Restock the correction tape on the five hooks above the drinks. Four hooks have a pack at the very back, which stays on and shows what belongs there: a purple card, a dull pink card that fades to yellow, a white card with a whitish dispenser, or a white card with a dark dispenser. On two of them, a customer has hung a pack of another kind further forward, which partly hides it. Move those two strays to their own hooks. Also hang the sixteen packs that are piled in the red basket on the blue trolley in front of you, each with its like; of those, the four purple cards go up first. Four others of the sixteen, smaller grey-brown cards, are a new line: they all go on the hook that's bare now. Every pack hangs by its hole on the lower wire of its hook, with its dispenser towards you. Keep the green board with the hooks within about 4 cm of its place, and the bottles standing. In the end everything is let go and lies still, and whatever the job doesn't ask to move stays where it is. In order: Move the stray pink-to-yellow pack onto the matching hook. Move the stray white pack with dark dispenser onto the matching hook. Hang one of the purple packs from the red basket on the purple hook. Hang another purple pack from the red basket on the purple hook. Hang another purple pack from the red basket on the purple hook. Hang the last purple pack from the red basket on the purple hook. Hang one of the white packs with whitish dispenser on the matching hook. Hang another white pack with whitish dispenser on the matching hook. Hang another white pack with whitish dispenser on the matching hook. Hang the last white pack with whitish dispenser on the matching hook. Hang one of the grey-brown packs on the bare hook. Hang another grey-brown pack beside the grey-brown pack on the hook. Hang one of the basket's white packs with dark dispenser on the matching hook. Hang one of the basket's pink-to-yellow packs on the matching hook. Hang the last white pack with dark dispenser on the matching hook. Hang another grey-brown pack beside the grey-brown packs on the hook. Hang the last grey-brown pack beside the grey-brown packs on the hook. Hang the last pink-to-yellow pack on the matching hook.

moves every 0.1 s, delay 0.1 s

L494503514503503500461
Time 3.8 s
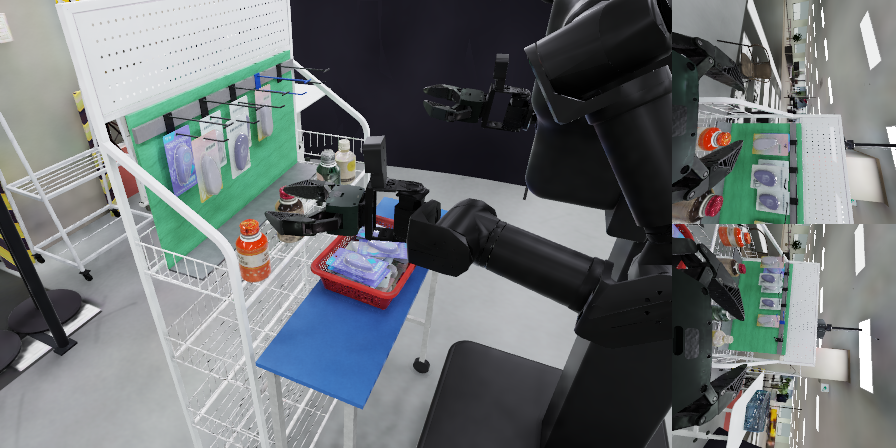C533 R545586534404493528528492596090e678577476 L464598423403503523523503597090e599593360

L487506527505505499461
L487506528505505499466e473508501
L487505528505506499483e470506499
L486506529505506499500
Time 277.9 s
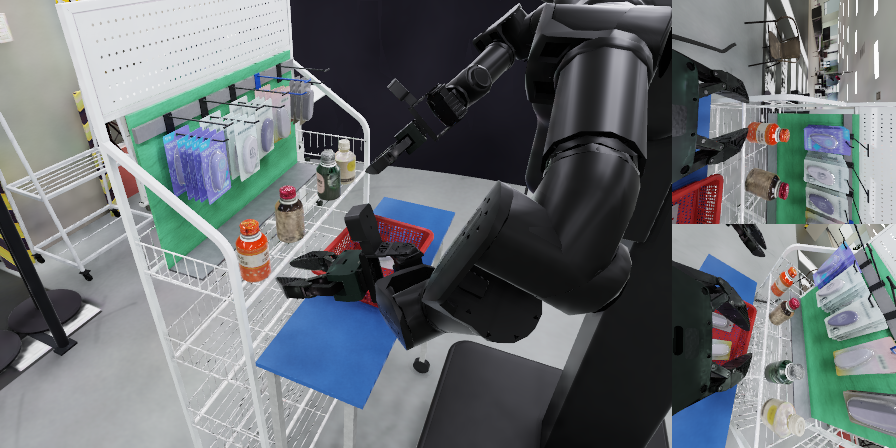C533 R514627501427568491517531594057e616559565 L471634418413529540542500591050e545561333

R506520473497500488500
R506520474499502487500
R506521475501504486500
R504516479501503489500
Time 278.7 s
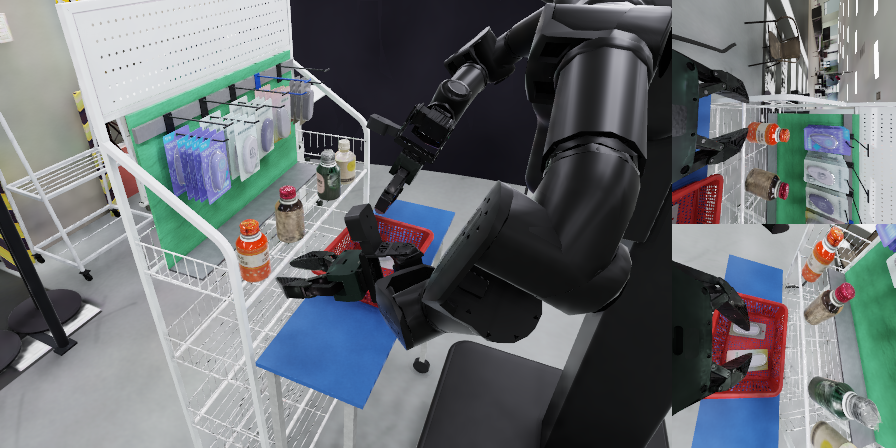C533 R521642482456590496534521592057e596570553 L471634418413529540542500591050e545561333

R505517482502505488500
R504515479501504489500
R501510491501503494500
R501508492501502495500
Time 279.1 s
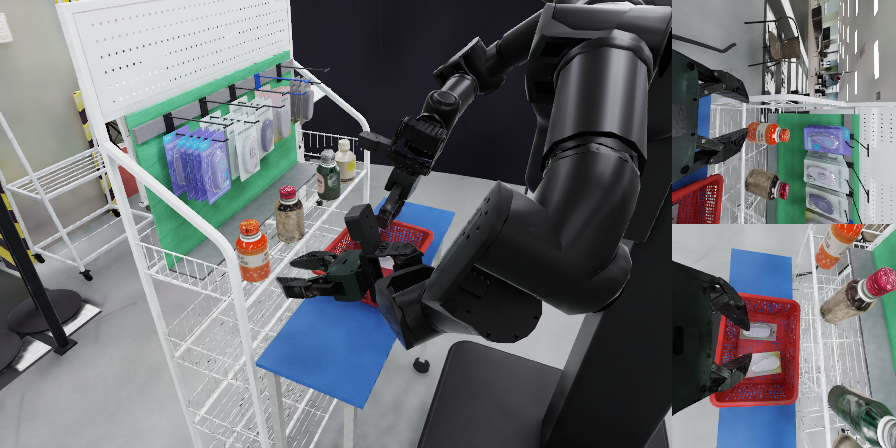C533 R523648475470595500541513590057e588574545 L471634418413529540542500591050e545561333

R503508491501503494500e485498490
R502508489500502495500e484496490
R500506495501502496500
R501506495501502496500
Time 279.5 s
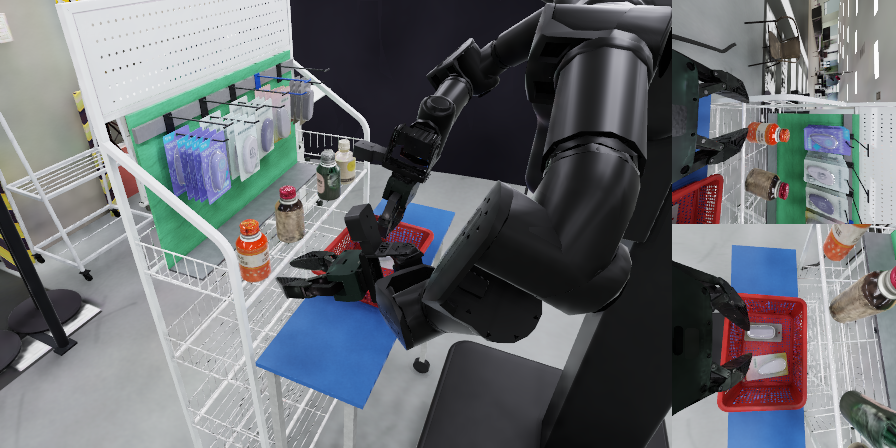C533 R524652471478598501545509589057e583574540 L471634418413529540542500591050e545561333

R501505494501501497500
R501505494501501497500e488494494
R502506494500502496500e487492495
R499503497
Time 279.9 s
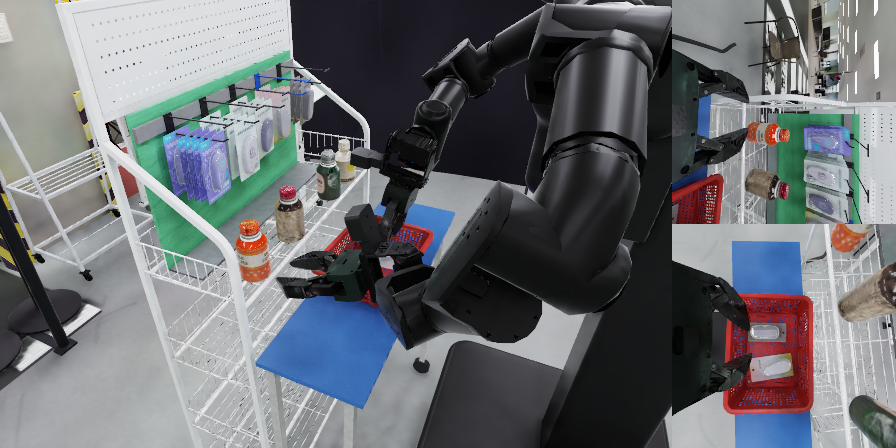C533 R526654468483598503546506588057e580574537 L471634418413529540542500591050e545561333

R499502499
hold
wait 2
R495514496501500498500
R491528493502500497500
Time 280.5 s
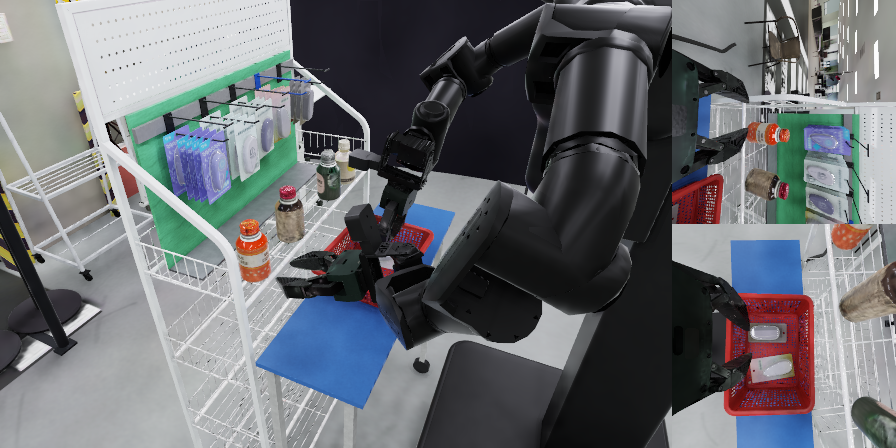C533 R525655467485599503547504588057e577573536 L471634418413529540542500591050e545561333

R490535494503500497500
R494524498502501497500
R494524499502501498500
R492530498502500498500e491503479
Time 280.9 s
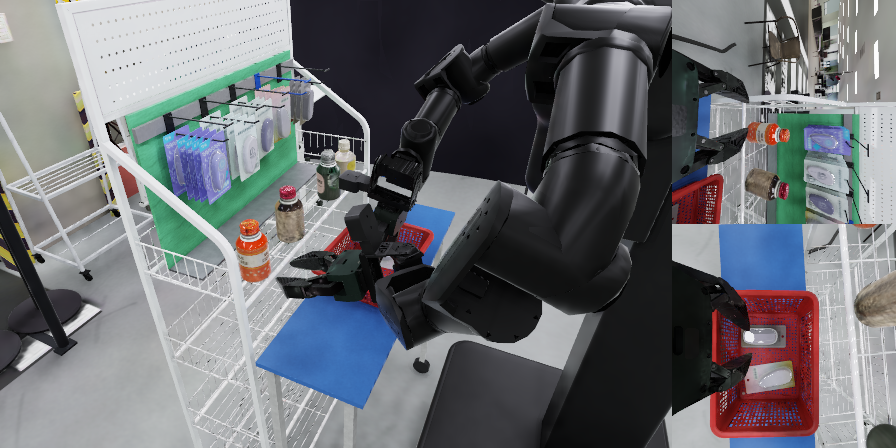C533 R521666465488599506548501588057e574575527 L471634418413529540542500591050e545561333

R495528498e493503481
R496524503
R497524504
R500522503
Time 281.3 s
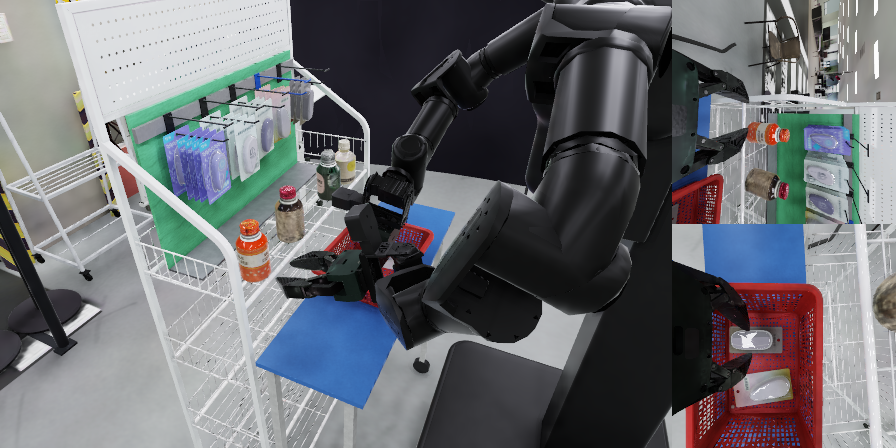C533 R519676464489599507548499588057e572577521 L471634418413529540542500591050e545561333

R499517503
R499509501500500500466
R501504500500500500466
R500501500500500500474
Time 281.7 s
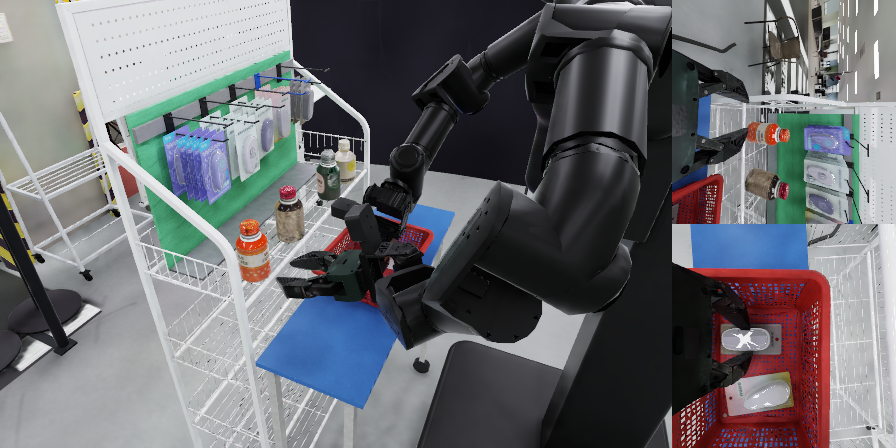C533 R518682465490599507548499588044e572578518 L471634418413529540542500591050e545561333

R501501500500500500487
R501501500500500500487
R501500499500500500487
R501489499
R501477499
R498462499501500504490
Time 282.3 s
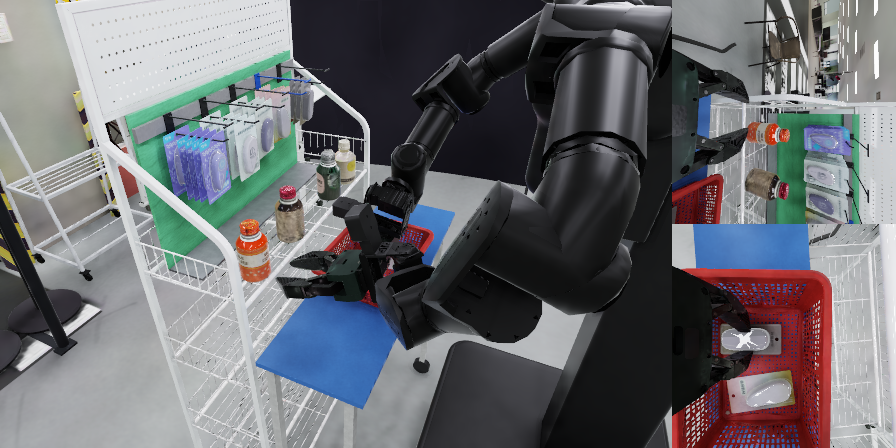C533 R519680465490599508548498588037e572578519 L471634418413529540542500591050e545561333

R497453498503500507490e505495519
R499446495503499509490e505494518
R500443493503500510490
R500464496502500507490
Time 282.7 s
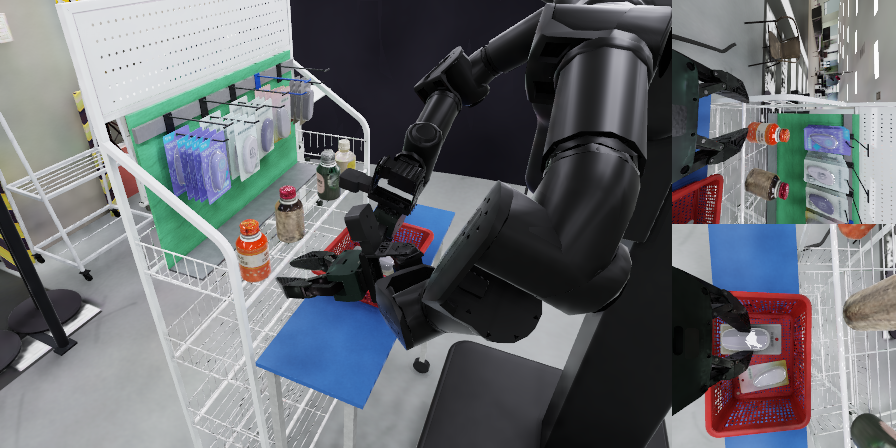C533 R519661465481597513548498588037e573576526 L471634418413529540542500591050e545561333

R499487496
hold
hold
hold
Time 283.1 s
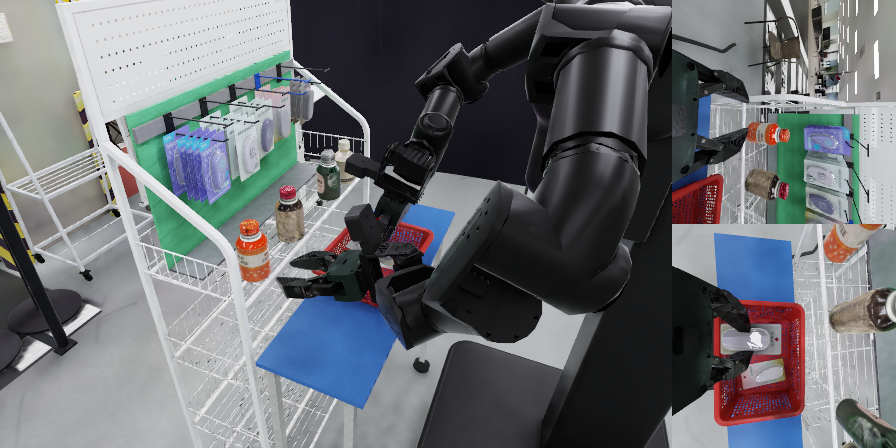C533 R519655464477596514548499588037e574574530 L471634418413529540542500591050e545561333

R497487514499497508490
R495474528497494515490
R497468534497493517490
R497467530497492518490
R498468529497492518490e530476543
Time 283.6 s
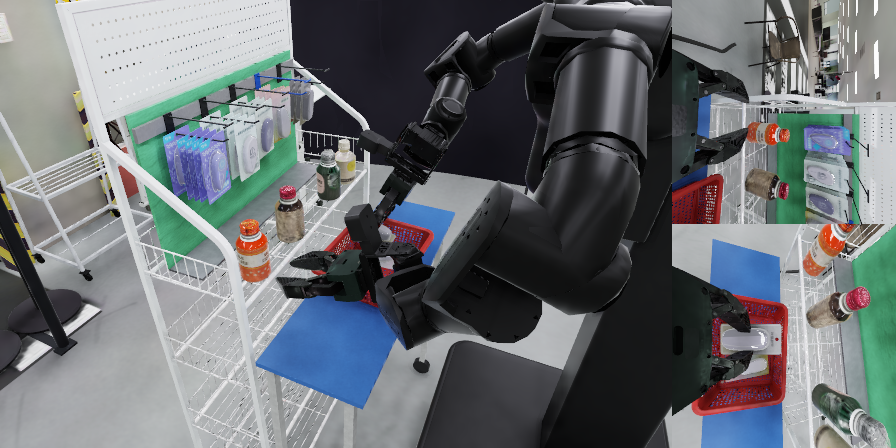C533 R517647474459591510542509590037e580570541 L471634418413529540542500591050e545561333

R498468531497492518490e534475540
R497466533498493518490
R498466536499494518490
R497463537502496518490
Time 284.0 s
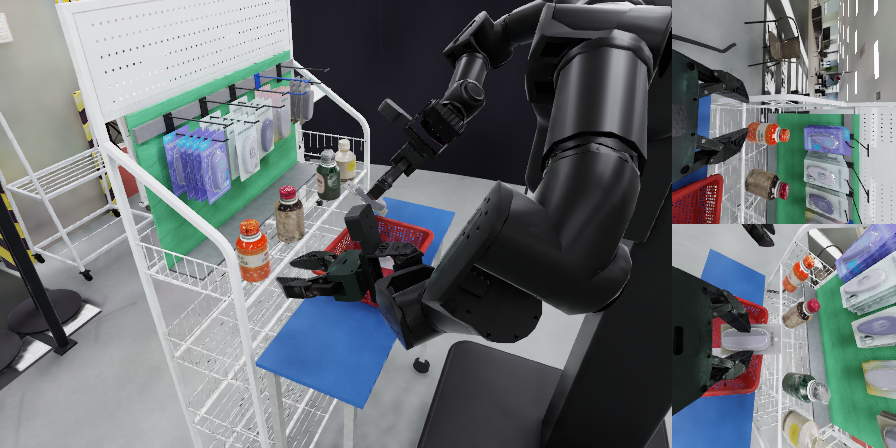C533 R515632490433574499525523594037e597560559 L471634418413529540542500591050e545561333

R497461541505498518490
R496459541508501517490
R496461544510503516490
R494461542510504516490
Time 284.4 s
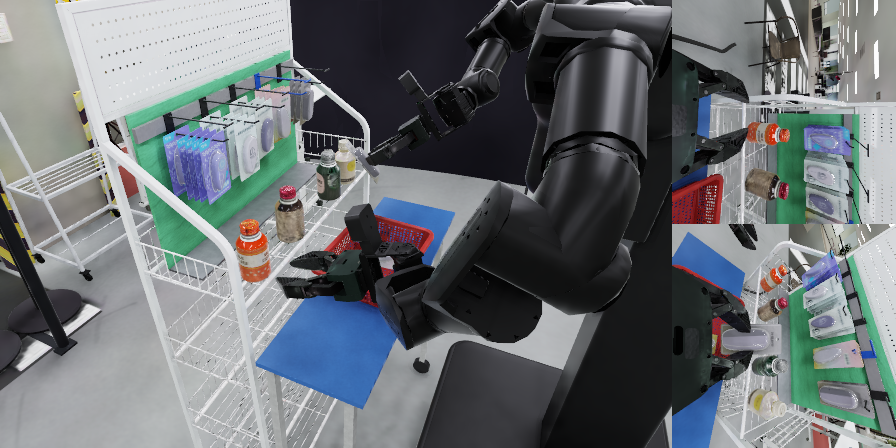C533 R513616507416555504518520596037e612552567 L471634418413529540542500591050e545561333

R494463543511506515490
R492471537509506512490
R489479532508505510490
R487481531508505510490
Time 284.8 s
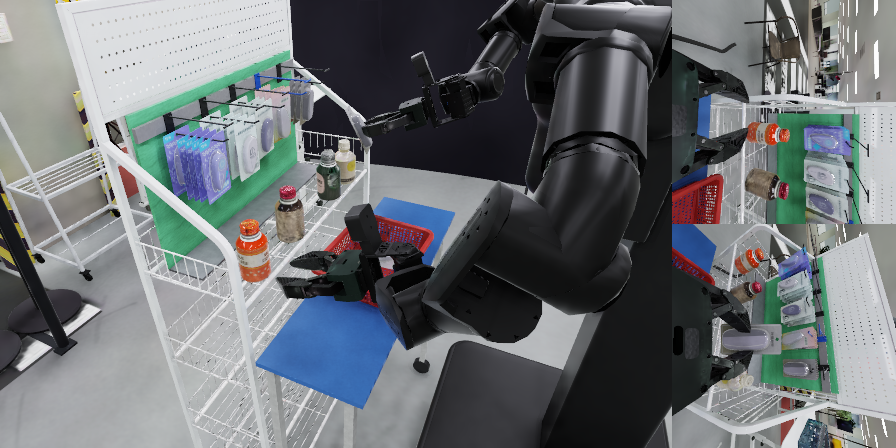C533 R510603523408536517521510597037e620549569 L471634418413529540542500591050e545561333

R492488519504504506490
R490491520504504506490
R484490526505505508490
R482489531506507508490
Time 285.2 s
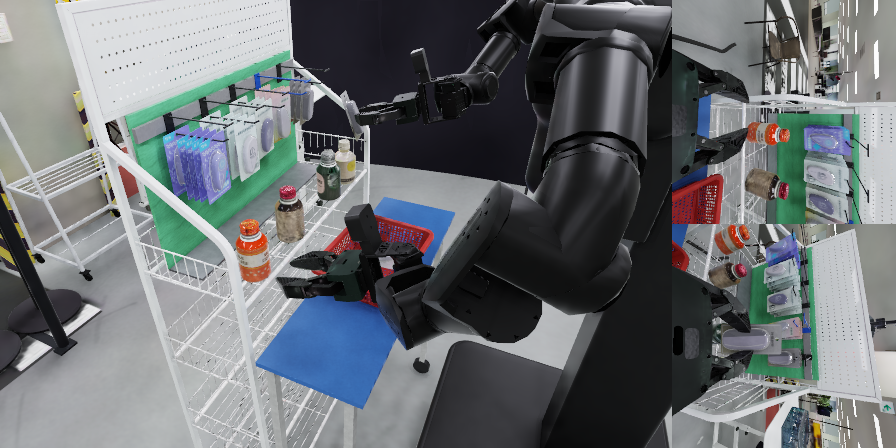C533 R505598532406524524526505596037e619549569 L471634418413529540542500591050e545561333

R488493520504505506490
R488495516503504505490
R488497516503504504490
R488496515503504504490
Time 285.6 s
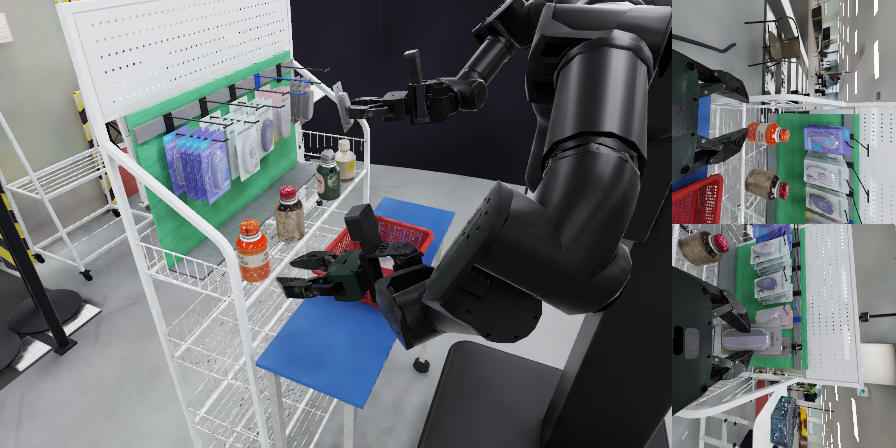C533 R500596540406514532533502595037e616551568 L471634418413529540542500591050e545561333

R490497512503503504490
R492497510502502503490
R493498509501502502490
R494498507501502502490
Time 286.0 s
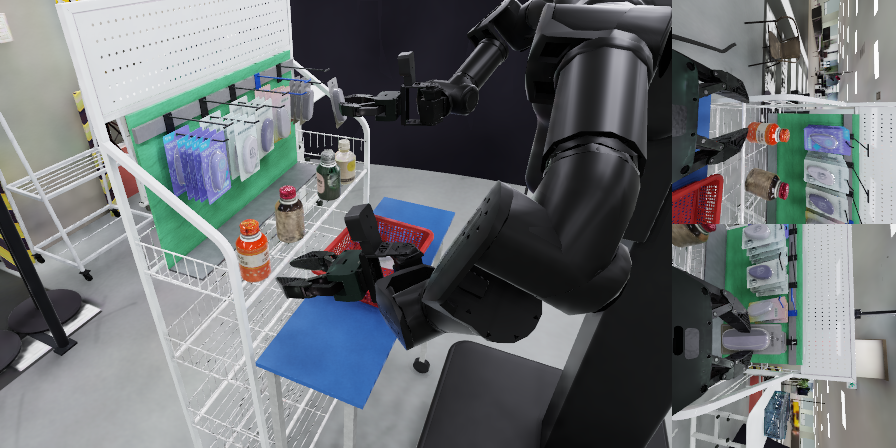C533 R496595545407509536536500593037e613552568 L471634418413529540542500591050e545561333

R495498506
R495498506501501502490
R494497506501502503490
R496498504
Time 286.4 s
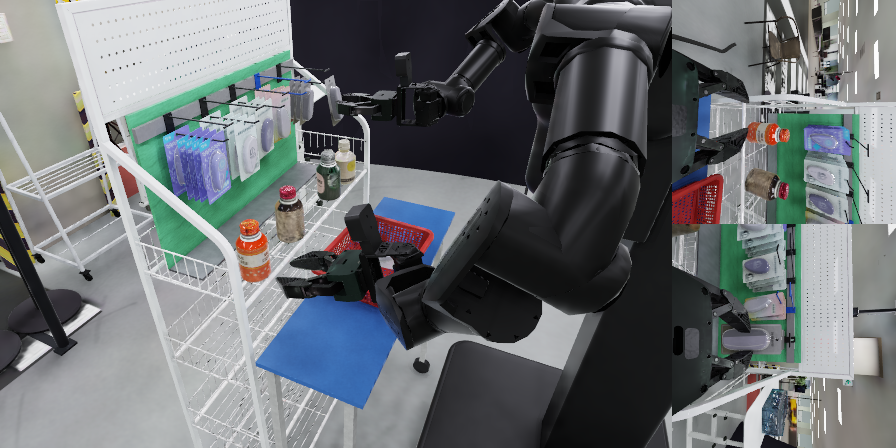C533 R494594547408506538538500593037e612553567 L471634418413529540542500591050e545561333

R498499502
R499499501
hold
R499498500
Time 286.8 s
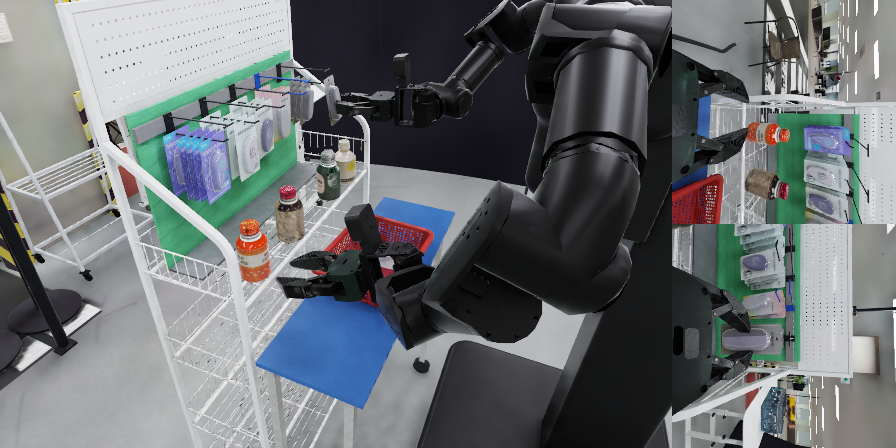C533 R494594548408505539539500592037e611554567 L471634418413529540542500591050e545561333

R499498500
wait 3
R498501501
R496502501
R495502502
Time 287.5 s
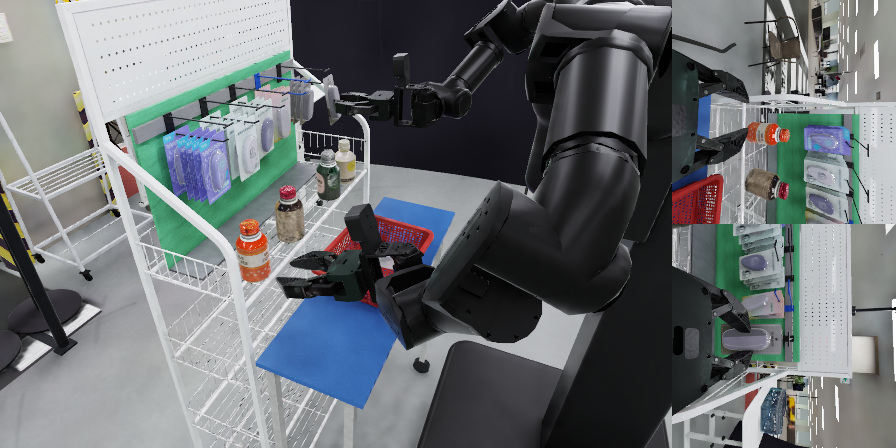C533 R493594548408505539539500592037e611554566 L471634418413529540542500591050e545561333

R496502502
R496502503
R496502503
R495503503
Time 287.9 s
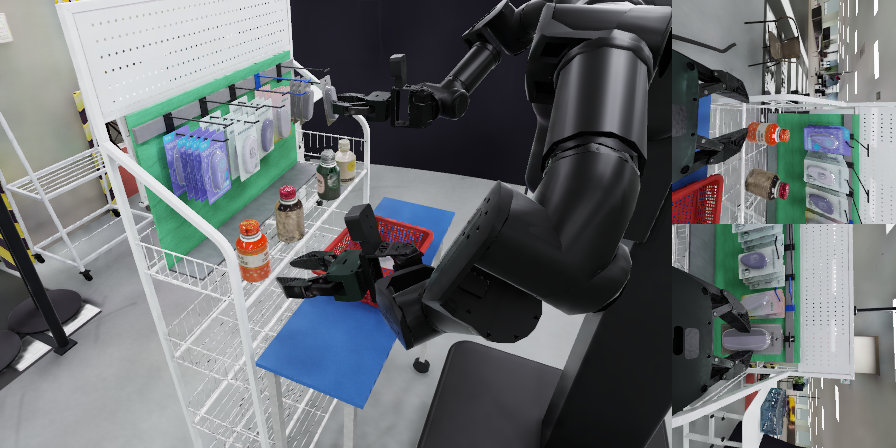C533 R491595549408505539539500592037e609555566 L471634418413529540542500591050e545561333

R494503503
R496503503
R499502502
hold
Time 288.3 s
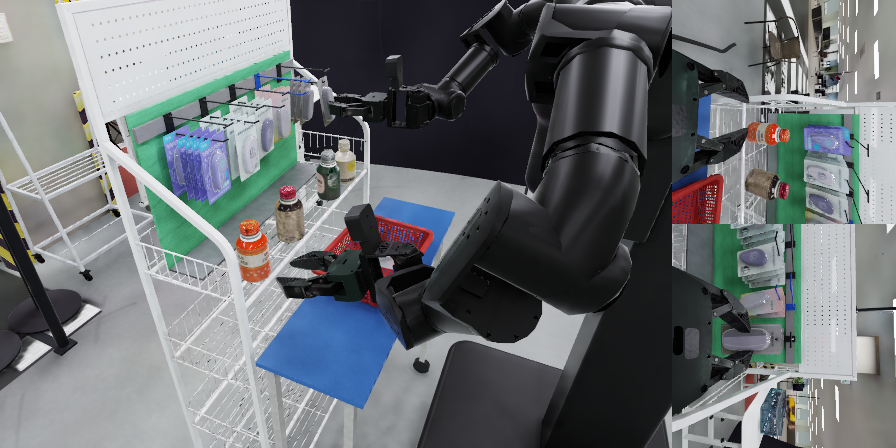C533 R489595550408505539539500592037e608555566 L471634418413529540542500591050e545561333

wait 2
R496502502
R492504504
R490503505
R491501505
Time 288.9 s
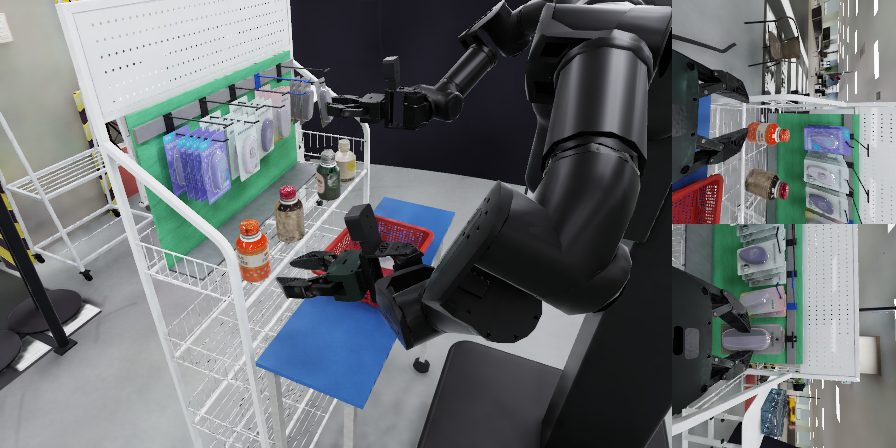C533 R488596550408505539539500592037e607556565 L471634418413529540542500591050e545561333

R492500504
R493499504
R493499504
R493499504
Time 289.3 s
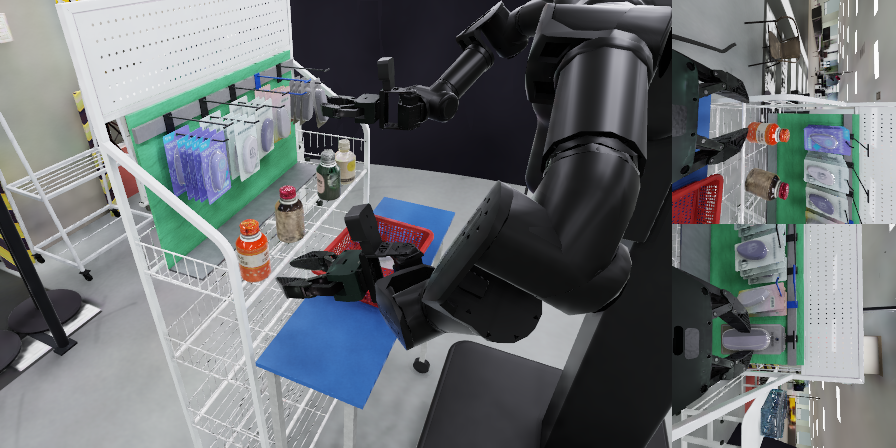C533 R485597552408505539539500592037e605556564 L471634418413529540542500591050e545561333

R494499503
R497499502501500500521
R499499501501500500521
R499499500500500500517
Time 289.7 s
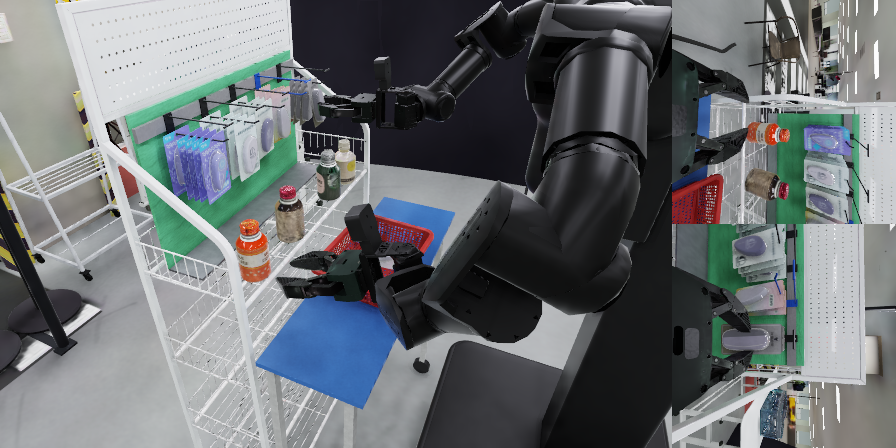C533 R483597553408505539539500592045e604556564 L471634418413529540542500591050e545561333

R500500500500500500507
hold
hold
hold
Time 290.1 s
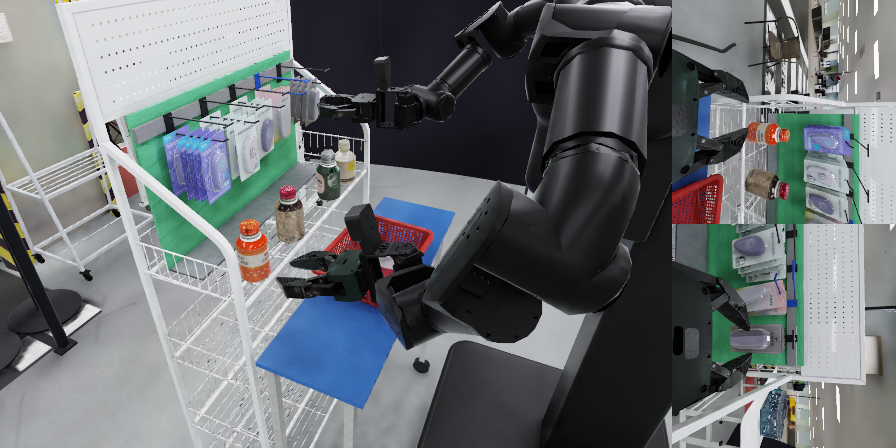C533 R483597553408505539539500592057e604556564 L471634418413529540542500591050e545561333

hold
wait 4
R511500495
R522501490
R528507482499495495500
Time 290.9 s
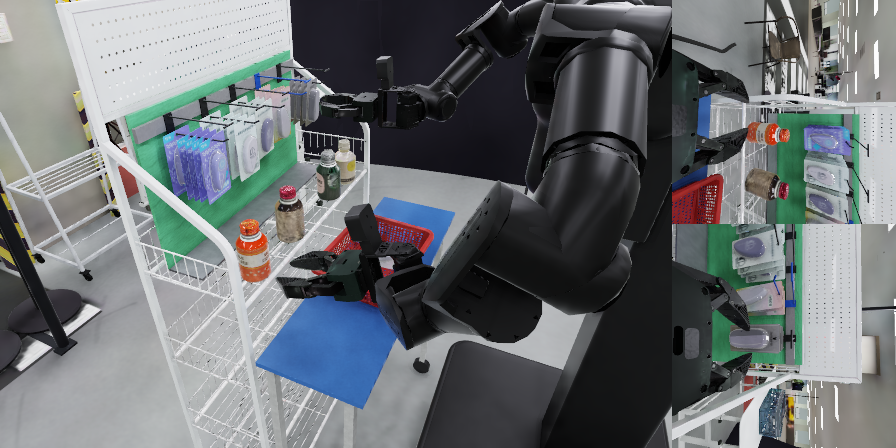C533 R485596552408504539539500592057e606555565 L471634418413529540542500591050e545561333

R528510476499490492500
R525507477499489492500
R524508474499488490500
R524509473498486489500
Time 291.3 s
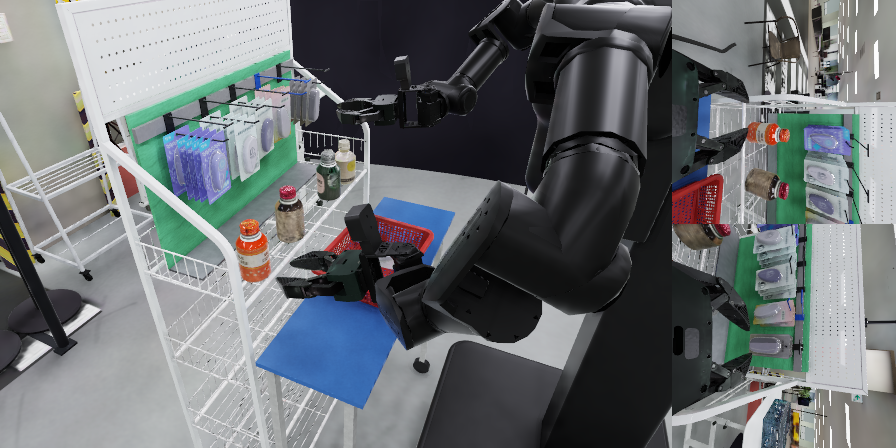C533 R496600544405514527527497596057e615551568 L471634418413529540542500591050e545561333

R515505482498491493500
R514507484499491492500
R517511477499487489500
R518515476497486487500
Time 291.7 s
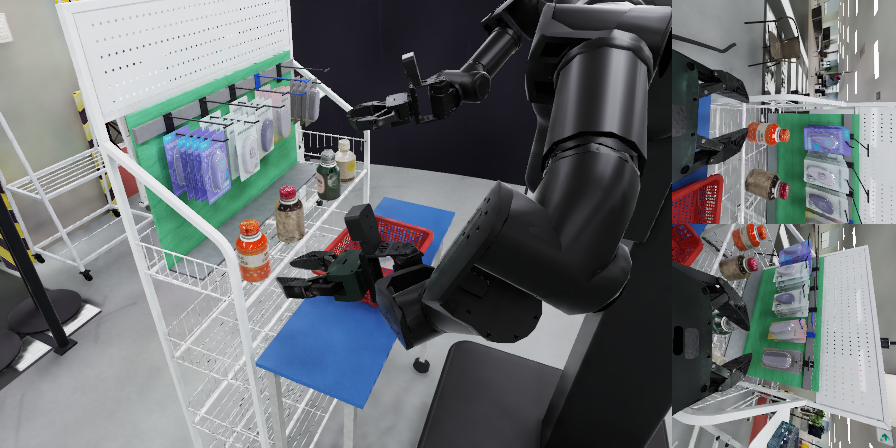C533 R503603535405528511510496599057e623545570 L471634418413529540542500591050e545561333

R514516475496486486500
R509517479497486486500
R505518481497486486500
R503519483496487486500
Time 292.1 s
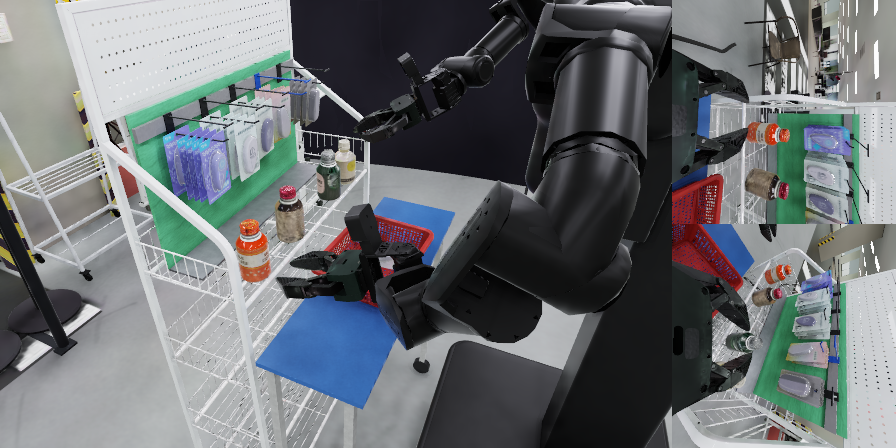C533 R508611525413547489488501599057e626540571 L471634418413529540542500591050e545561333

R503519483496488486500
R503519483497488486500
R502519483497487487500
R502520483497487486500
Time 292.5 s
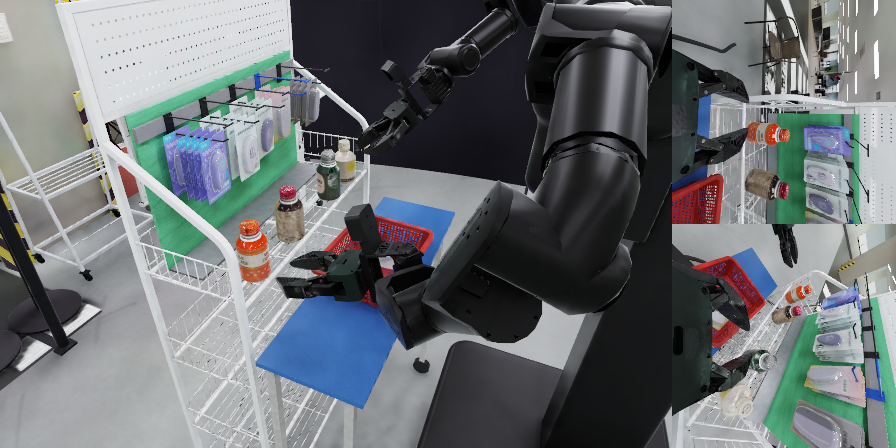C533 R511619518426562473473510596057e622538572 L471634418413529540542500591050e545561333

R503522484497488485500
R500511492513477501500
R498503500528465517500
R502501498531461521500
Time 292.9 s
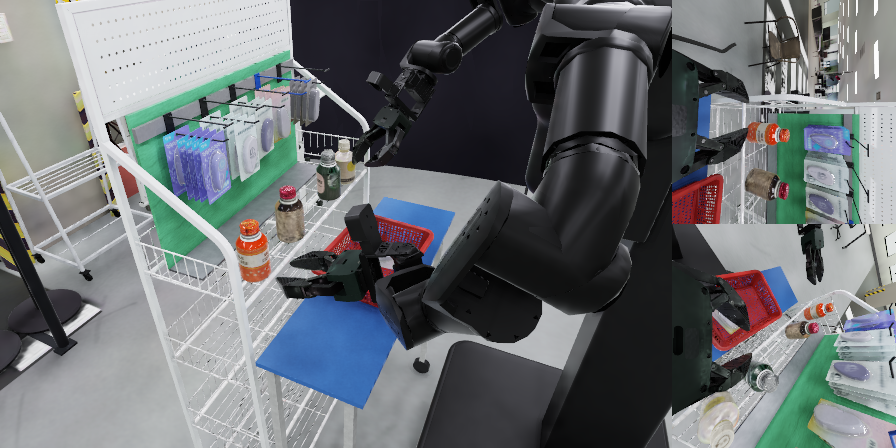C533 R511626513442572460451509587057e611537571 L471634418413529540542500591050e545561333

R503500496530460521500e502499501
R503500497531460521500e502499501
R503501497531461521500
R503502497530461520500
